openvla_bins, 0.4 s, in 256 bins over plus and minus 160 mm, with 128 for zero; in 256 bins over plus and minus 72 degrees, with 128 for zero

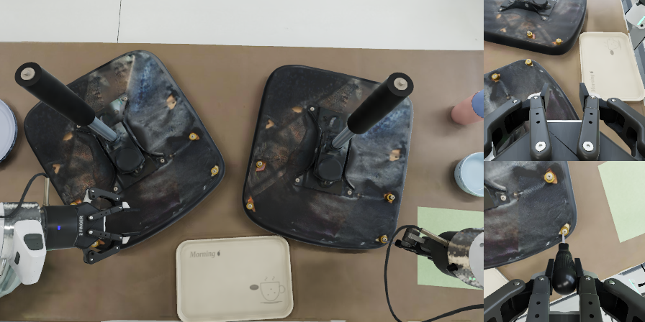R 358 179 641, 0 18 98, 88 47 -8, 26. L -219 123 628, 72 7 69, 5 99 -15, 45. Camera 874, 1 -15 -99

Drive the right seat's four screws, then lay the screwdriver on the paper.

128 128 130 128 128 128 0 128 128 128 128 128 128 130
